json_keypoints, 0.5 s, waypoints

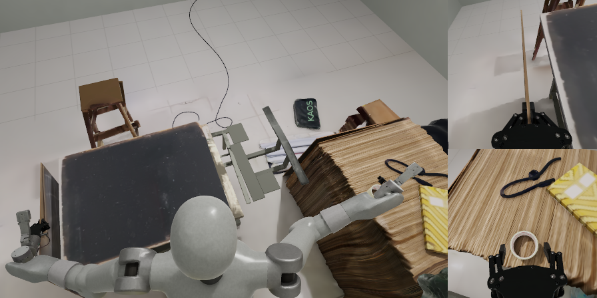R 375 -796 211, 43 -57 -70, -79 -61 1, 70. L 260 816 34, 75 33 -58, 32 -94 -12, 5. Camera -98 -23 1304, 52 -2 -86, -1 -100 2
{"right": {"points": [323.7, -728.1, 295.6, 410.8, -768.7, 210.7, 339.3, -823.6, 211.5]}, "left": {"points": [170.6, 776.8, 103.2, 264.1, 804.6, 32.2, 255.9, 828.2, 35.2]}}

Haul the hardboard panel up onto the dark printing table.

{"right": {"points": [323.6, -728.2, 295.5, 410.8, -768.6, 210.6, 339.0, -823.8, 211.4]}, "left": {"points": [226.2, 748.0, 287.6, 319.6, 773.9, 216.2, 313.1, 792.8, 217.4]}}
